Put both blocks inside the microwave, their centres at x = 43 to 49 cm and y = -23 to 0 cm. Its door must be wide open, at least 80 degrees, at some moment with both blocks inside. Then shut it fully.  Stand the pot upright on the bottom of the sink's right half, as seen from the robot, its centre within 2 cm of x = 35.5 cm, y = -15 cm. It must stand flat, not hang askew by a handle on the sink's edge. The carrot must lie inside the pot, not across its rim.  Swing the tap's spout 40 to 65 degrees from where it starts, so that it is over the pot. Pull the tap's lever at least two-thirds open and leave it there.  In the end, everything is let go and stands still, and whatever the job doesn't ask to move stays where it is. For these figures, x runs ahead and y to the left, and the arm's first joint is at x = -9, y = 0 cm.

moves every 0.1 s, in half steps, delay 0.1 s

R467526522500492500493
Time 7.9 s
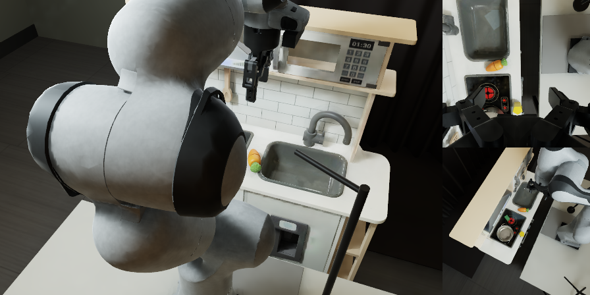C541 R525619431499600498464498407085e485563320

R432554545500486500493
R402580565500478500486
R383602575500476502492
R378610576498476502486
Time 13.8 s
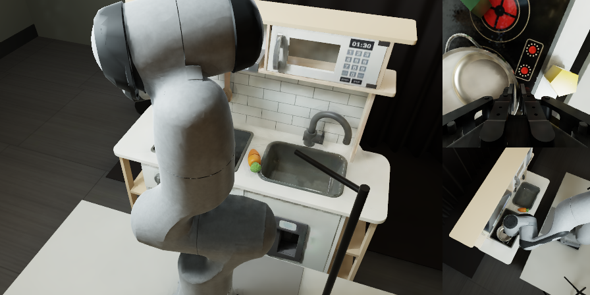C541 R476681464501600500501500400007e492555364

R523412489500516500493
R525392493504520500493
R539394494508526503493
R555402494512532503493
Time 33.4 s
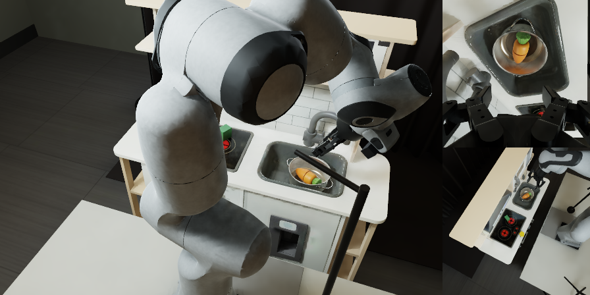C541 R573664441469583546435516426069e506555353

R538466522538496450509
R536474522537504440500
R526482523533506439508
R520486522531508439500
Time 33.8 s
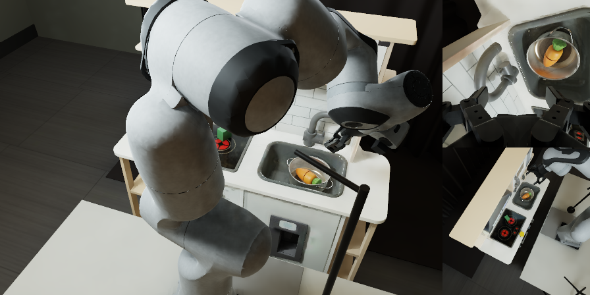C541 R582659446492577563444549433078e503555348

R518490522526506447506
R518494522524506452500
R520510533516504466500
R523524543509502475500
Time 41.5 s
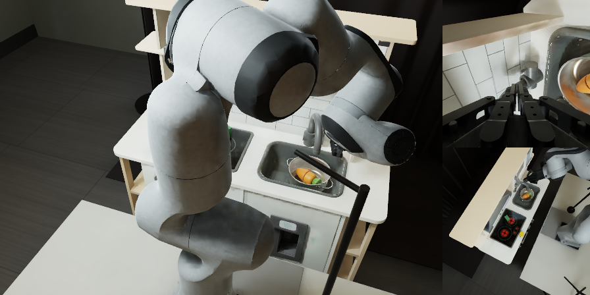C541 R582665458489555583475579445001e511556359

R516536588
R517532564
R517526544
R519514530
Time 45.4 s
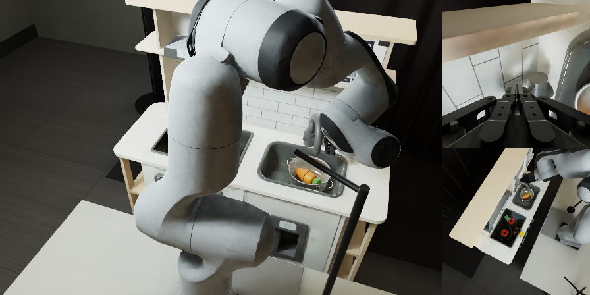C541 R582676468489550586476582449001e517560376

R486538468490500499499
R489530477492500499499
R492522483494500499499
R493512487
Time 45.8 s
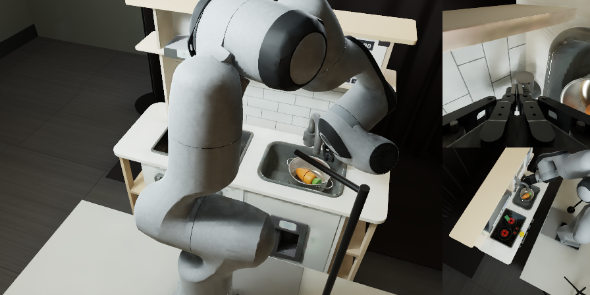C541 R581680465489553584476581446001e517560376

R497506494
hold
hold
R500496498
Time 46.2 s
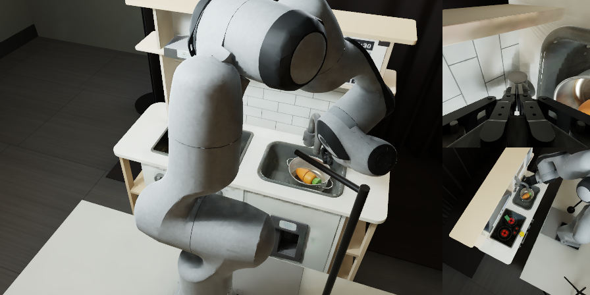C541 R580681465489554584476580446001e517560376

R500496498
R500496500
R498496500
R498496500
R498496500
R498496500
R500496500
R509474475
R518454450
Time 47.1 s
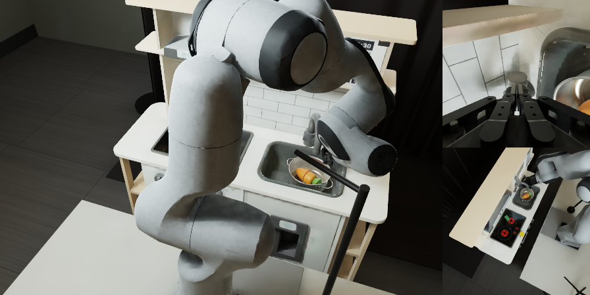C541 R580681464489554584476580445001e517560375

R525432426500502502499
R526414412501506506499
R509392408500524520514
R489378408498540534500
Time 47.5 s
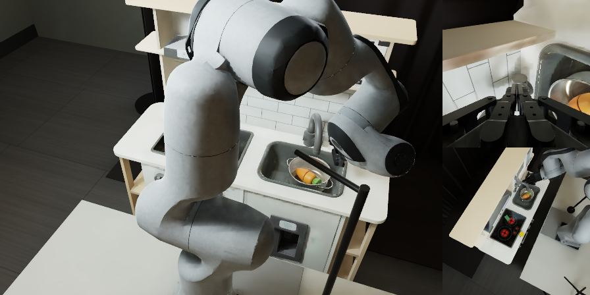C541 R587672453491555583475579444001e514558364

R467374420497550542509
R452374430497554544500
R440384445497552542500
R437396454497550542500
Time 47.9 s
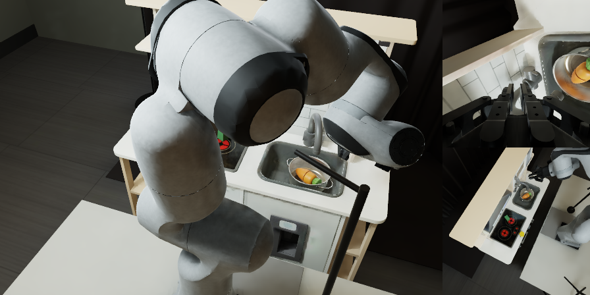C541 R586657444500558582450571450010e504556344

R433410468497546540507
R435422474498546538507
R431432486496544538510
R428436494496544536500
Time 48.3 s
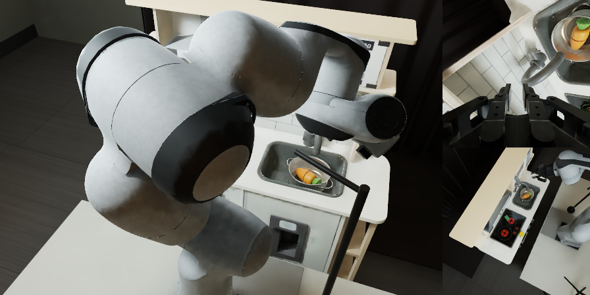C541 R576641440509561579425557465017e486560328

R425438501494544536507
R425440503494544536500
R425440503494544536508
R423440503496544538500
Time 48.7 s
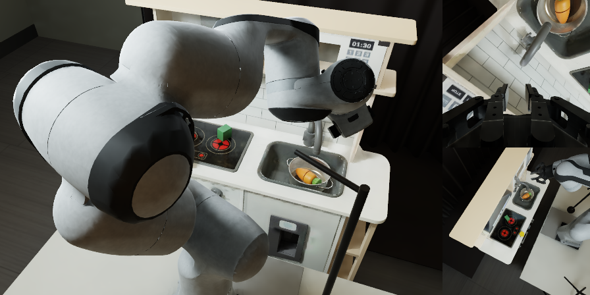C541 R566630443516565574411542481025e470565325

R419436503495546540508
R417432502493548540500e378566512
R413424506493550541508
R410414512493552543505
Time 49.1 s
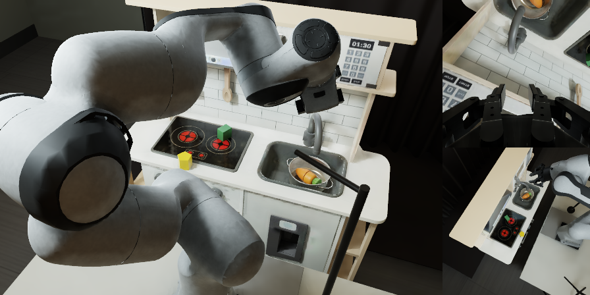C541 R554621445520571568403525502033e455573326

R407404519493556545510
R405398523492556547505
R419404543494542536505
R437412559497528524500
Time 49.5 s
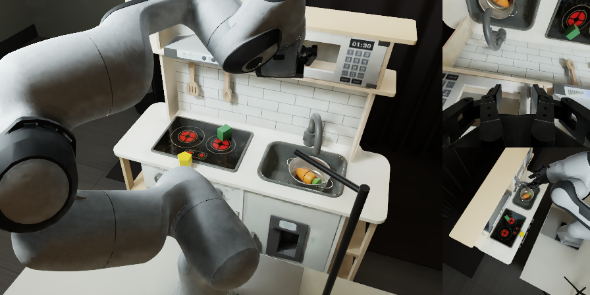C541 R540608449521577560404506527042e442580330

R464442546498516514500
R485470528499508512500
R496488514497504512500
R501496508497502512500
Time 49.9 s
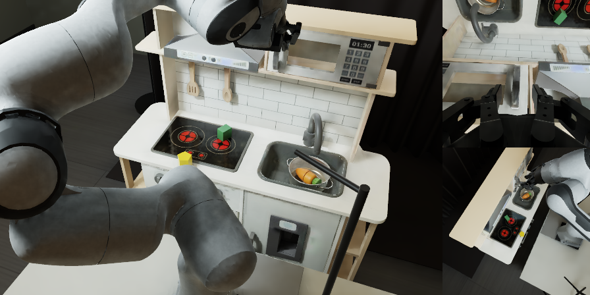C541 R536601454523577559405504532042e440582334

R499496508497502512500
R497494508499502512500
R497492508499502510500
R499492506499500506500
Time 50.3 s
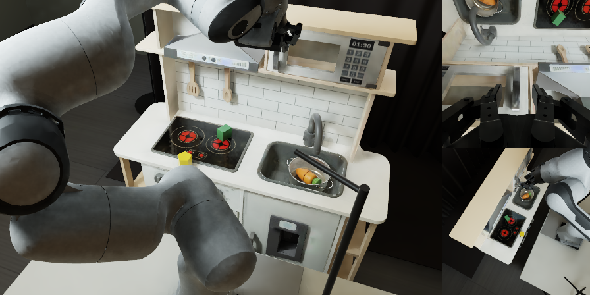C541 R536602454522579558406502533042e440581335

R500494504
hold
hold
R494502497
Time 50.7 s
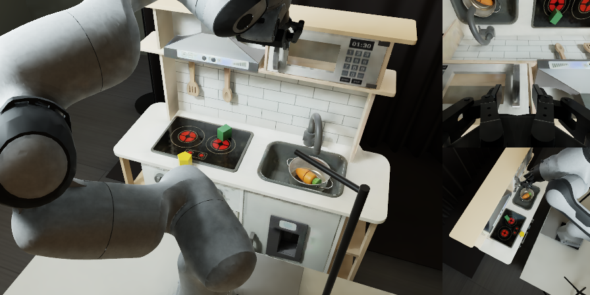C541 R536600455520579557406500533042e442579335

R494502497
R494502497
R494502497
R494502497
R496502498
R496502498
R498502496
R498502496
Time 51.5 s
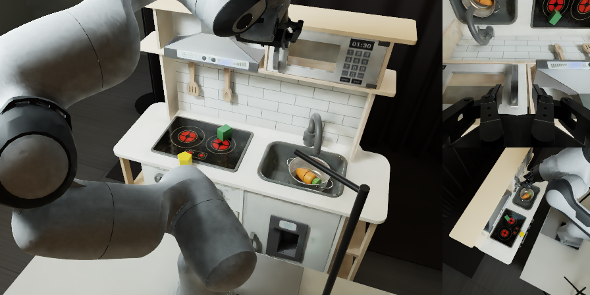C541 R536601455519579557405500532042e442579335

R500502496
R500502496
R505520511
R511540523
R514552536
R517560546
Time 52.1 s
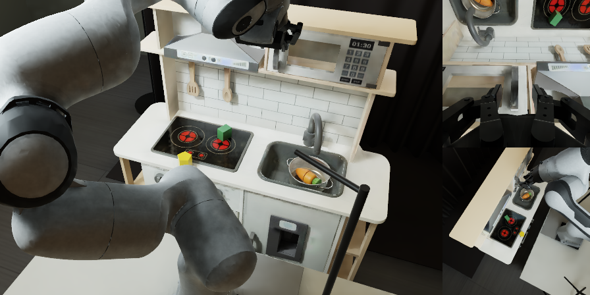C541 R536603456521580557406501533042e442578335

R516552550
R516544550505498505500
R513528542507498507500
R510516535507498507500
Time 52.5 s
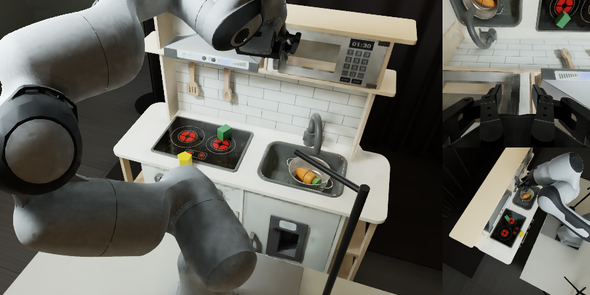C541 R538611459523580555406504534042e443577337

R507506529507498507460
R505502527507498505460
R505500525507498505460
R505502525507498505475
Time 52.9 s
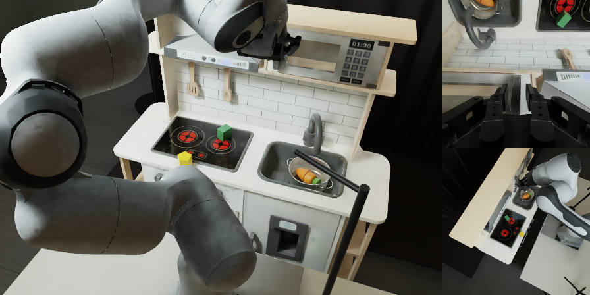C541 R538611460523580555406503535013e444576338

R500502516505492505487
R497502508504488502487
R495502491504480502487
R491502473504472502490
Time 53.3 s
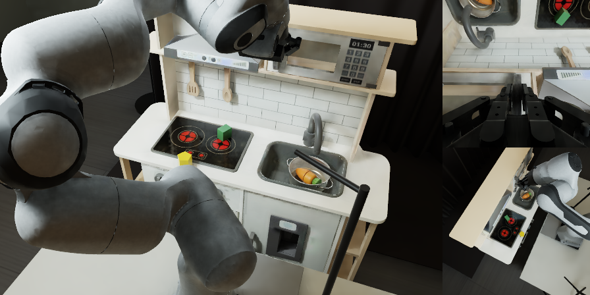C541 R538611460521580557406501534013e445576337

R488504444502460502490
R487504422502452500490
R492504396502444498490
R496504377502440496490
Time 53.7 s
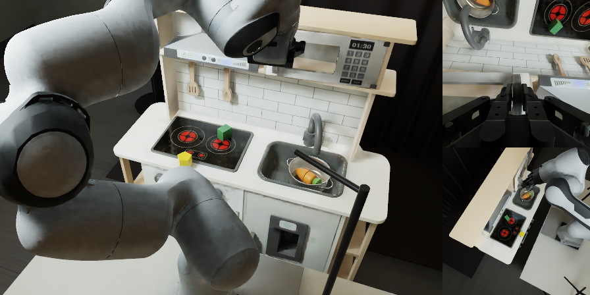C541 R537611452507579561401498515013e448575330

R508504360503434494490
R519504351503432494490
R533504353503432494490
R545504356503432494490
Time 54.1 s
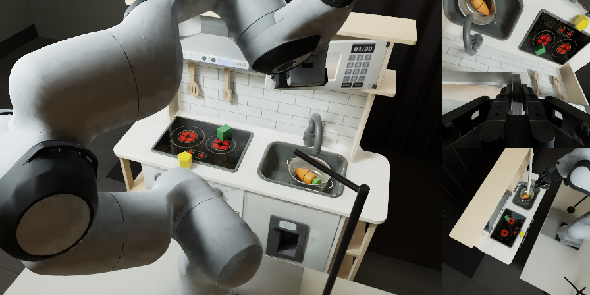C541 R539612432487578561402498482013e453576321

R558504366501432492490
R567504375499428494490
R577504388496426498490e630430505
R585502393494422499490
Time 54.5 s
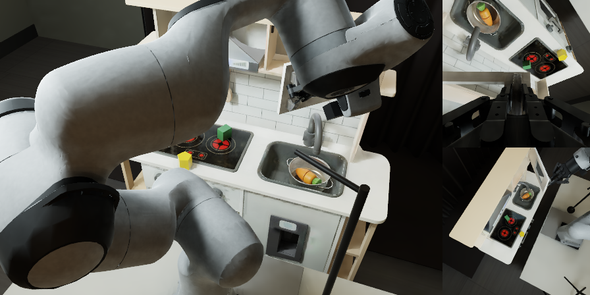C541 R549612412472576558412503453013e463572318

R598502401494420499490
R608502404494420497490
R615502415494422497490
R620502423495424495490
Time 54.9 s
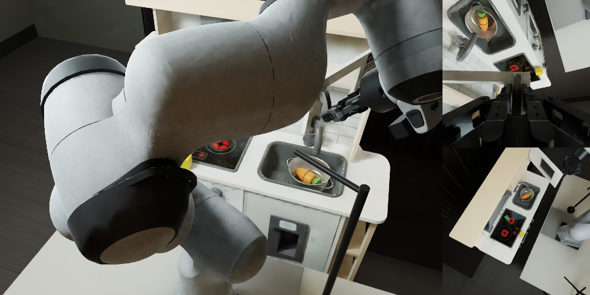C541 R563613399454576546433504426013e483563322

R616502437493430495490
R613502449493434495490
R599502461493444495490
R586502470495452495490
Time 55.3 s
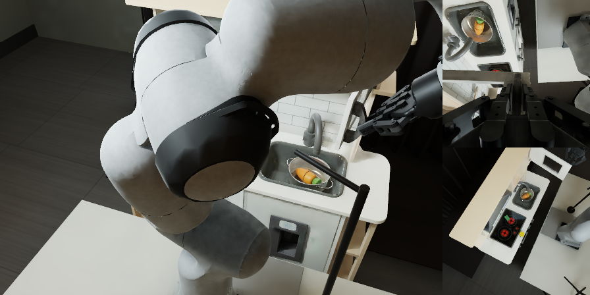C541 R577613391443576531457504410013e502557335

R565500479494466497490
R546500485496474498490
R529500491496484498490
R519498494498488498490
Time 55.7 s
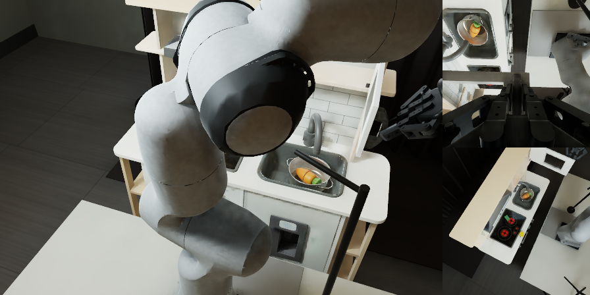C541 R584614389440577523468503405013e510556346

R513498495498492498529
R509498495498492498529
R509498495498492498529
R509498493498494498519
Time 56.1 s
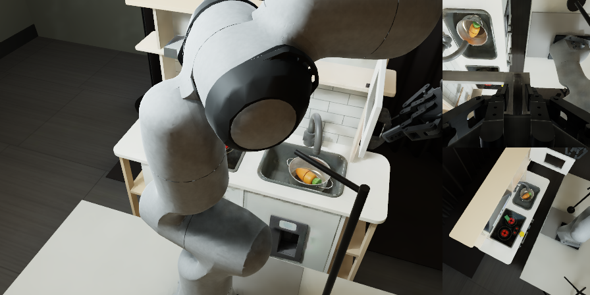C541 R585614390440577522470503405029e511556347

R512498487498496498506
R510498483
R504498482
R500496486
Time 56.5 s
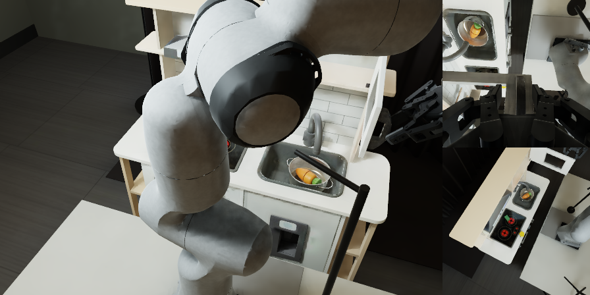C541 R587614389441578520472504404042e512556349

R495496493
R494496497
R494498499
R496500500
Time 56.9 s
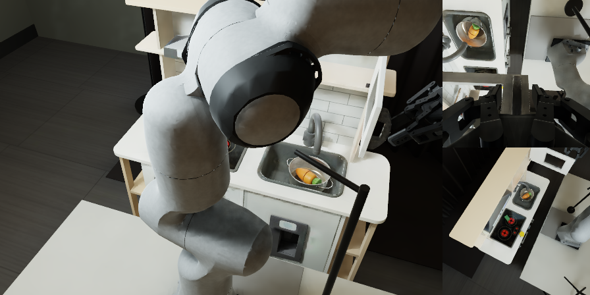C541 R586613388440578520472503404042e513556349

hold
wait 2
R513470495
R527440491
R542414487
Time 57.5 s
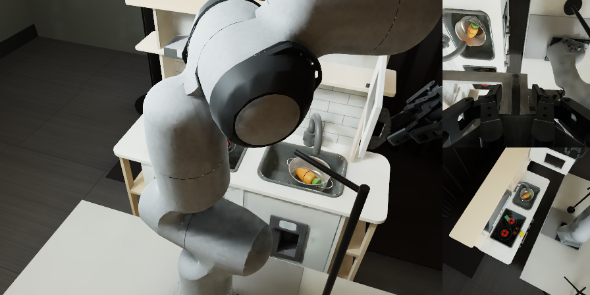C541 R586611388440578519473502404042e514556350

R556402488
R541390513497506492500
R522382539494508485500
R484386567491510477500
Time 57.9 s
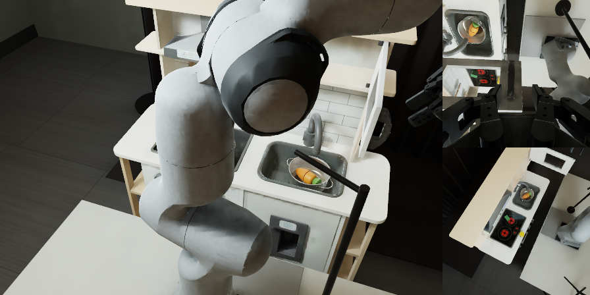C541 R591596385443581516474500404042e516557354

R450388585489512473500
R406418596488512468507
R377448592488512464507
R357480588490514463509
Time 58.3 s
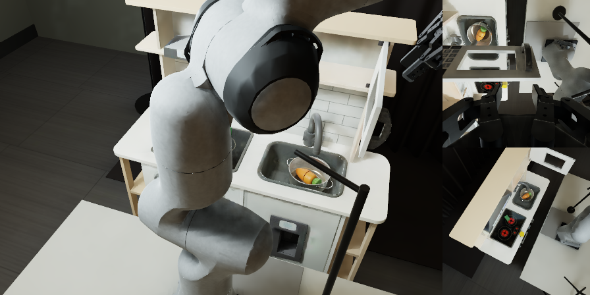C541 R583581399456590508470494405048e511556350

R341504584492514465500
R338532578492514465500
R343552572490512465500
R351574567490512465500
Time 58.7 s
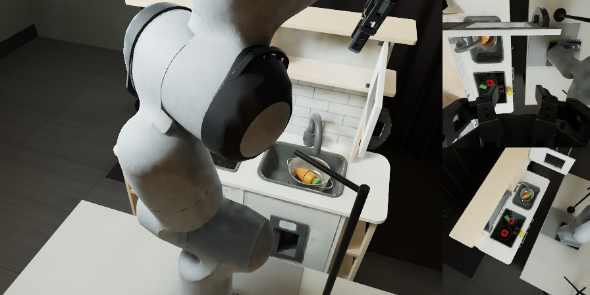C541 R561580414474596502465493406051e498556338

R358590562488514464500
R367608553488514464506
R372618548490514463506
R376626542490514463508
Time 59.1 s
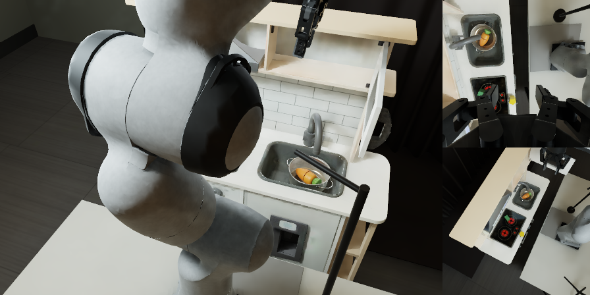C541 R541592425491599493461490408057e489558332

R377630538490514461500
R379630536490516461505
R383628539490516461500
R385626539490514461505
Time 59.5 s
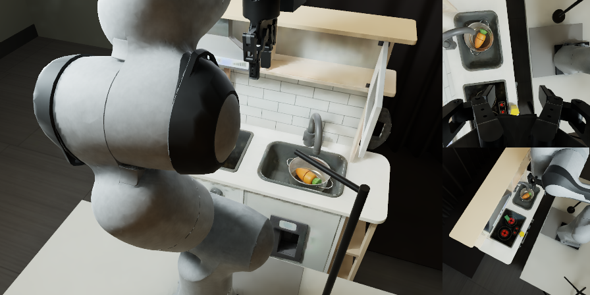C541 R522610433508598484455489411062e483559330

R388624541490514461500
R390624548490514461500
R391626554488514462500
R392628560488514464500
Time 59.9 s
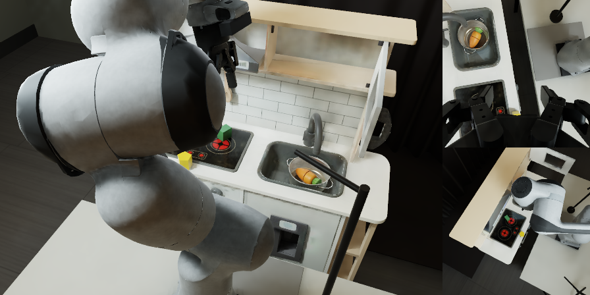C541 R506625437525594477451492413064e480559334

R392630564486514466500
R389630568486514466506
R385626573486514468506
R380624579485514470508
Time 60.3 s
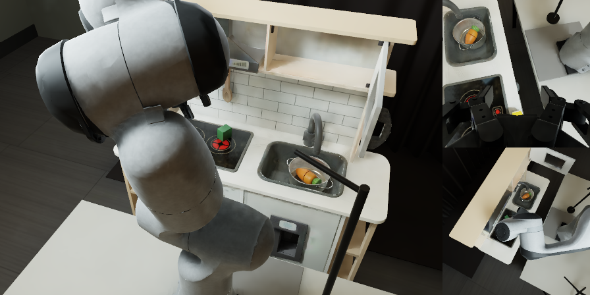C541 R487645445545584468446497416070e484557355

R376624576483518472500
R388626565483518474505
R397630556483518476500
R445632524488516484500
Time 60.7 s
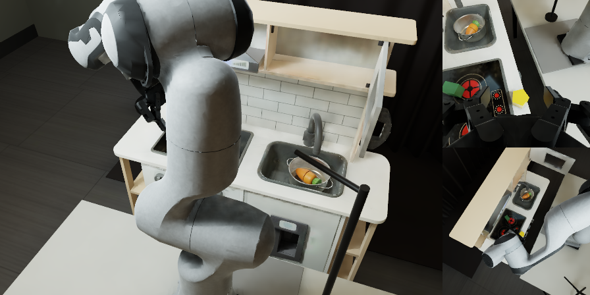C541 R472662453556573461443500418075e492562385

R491626495493514489500
R514582485499510494500
R515536490504508496500
R505506495508504497500
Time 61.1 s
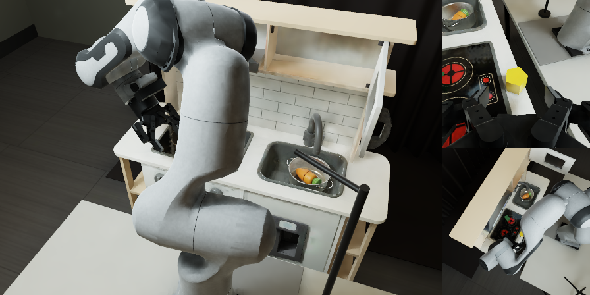C541 R471678453557568453439495421075e495571402

R498496496510504497500
R496496496510502497500
R496496496510502497500
R496496496508502499500
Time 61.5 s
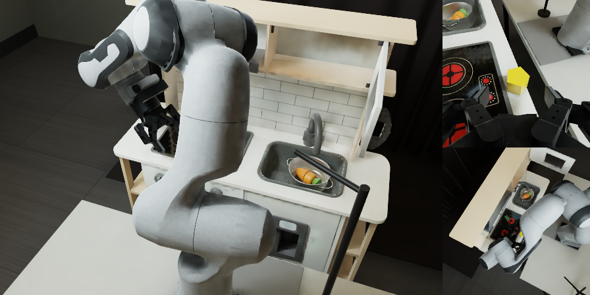C541 R471678453556568453439496421075e496571403

R499498492506502499500
R501500492
R501502492
R501504494
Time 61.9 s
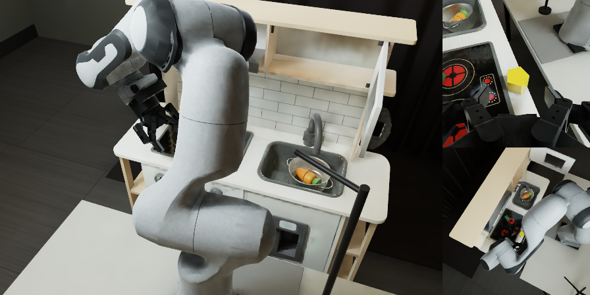C541 R471677453557569456439500421075e495570401

R498504498
hold
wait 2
R514520487
R529540473498504502500
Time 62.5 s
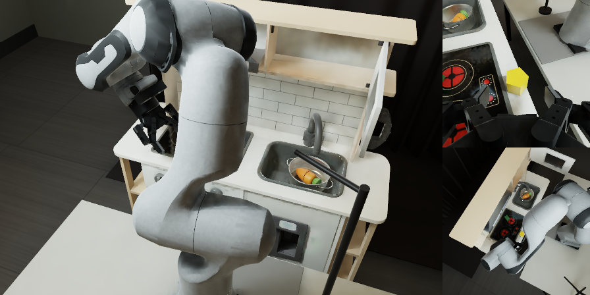C541 R471677453557569456439500421075e495570400

R538548466
R543548463
R538538468
R533528474
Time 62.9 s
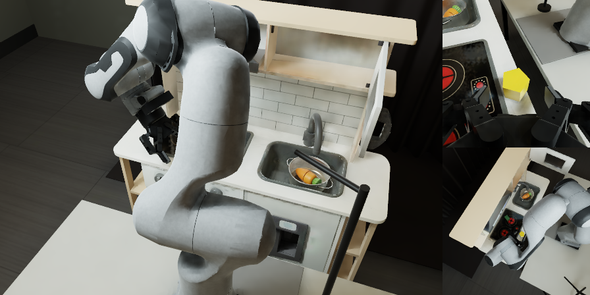C541 R476685449556569454437499422075e496570400

R522514482
R515502492
R510496497
R508494501
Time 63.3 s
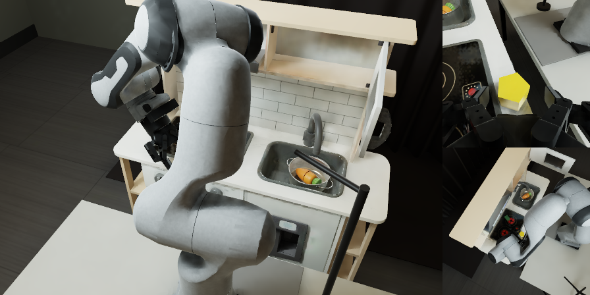C541 R478688446555569453437498423075e497569400

R506496501502500498460
R506498501502500498460
R506498501502500498460
R504498500502500500460
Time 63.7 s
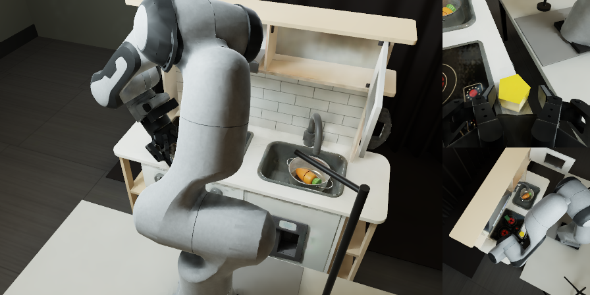C541 R479687446556569453437499423042e497569399

R504498502500500500460
R502498502500500500464
R500498502500500500464
R500498500500498500464
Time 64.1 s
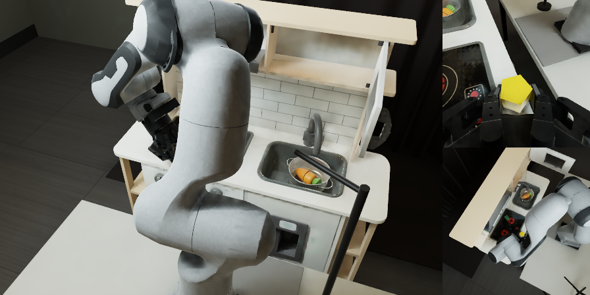C541 R479687446556569454436500423036e497568398

R500476500
R500456500
R498424500
R498400496
R495414491
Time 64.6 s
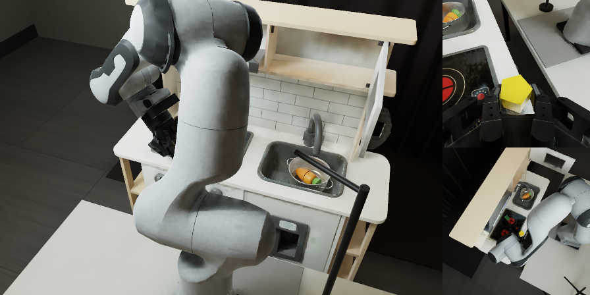C541 R480681447557569456437502422036e496566395

R493440491494502503490
R491468491491502505490
R489488491489502505490
R489496489489502505490
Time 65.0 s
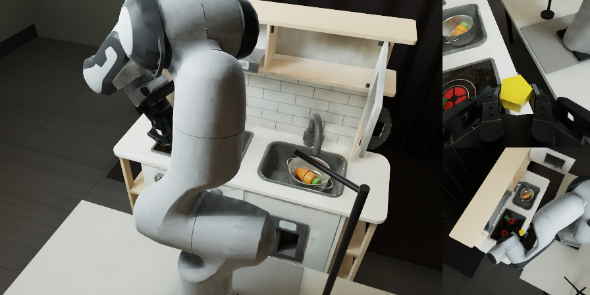C541 R480674447558570458438504422036e494563389

R489498489489502505490
R489498493491502505490
R490498499494502503490
R492500503
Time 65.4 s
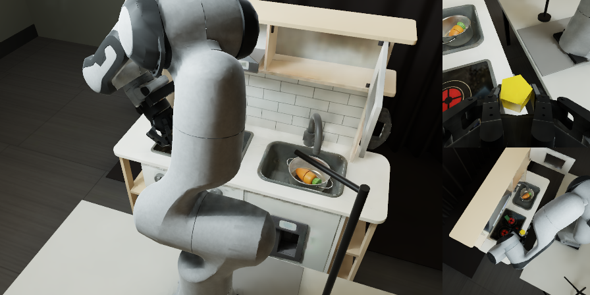C541 R480673445557569455437501422036e494563389

R493500505
R495504505
R495504505
R498504504
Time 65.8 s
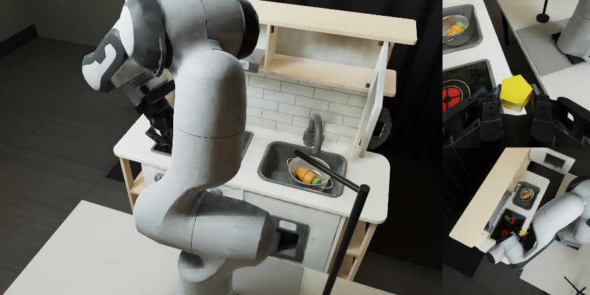C541 R479673446556569454437499422036e494563390

hold
hold
hold
hold
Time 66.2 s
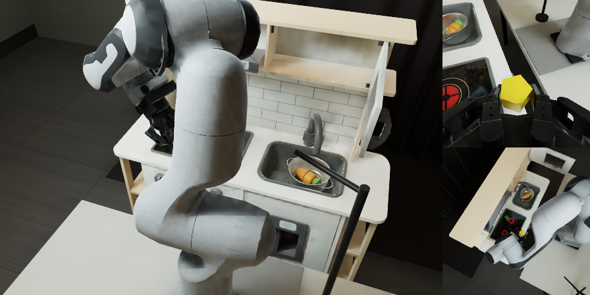C541 R479674446556569453437498423036e495563389

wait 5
R540464499502478498490
R577428499502456496490
R615396497505434495490
R638374492507422493490
R649368485509416491490
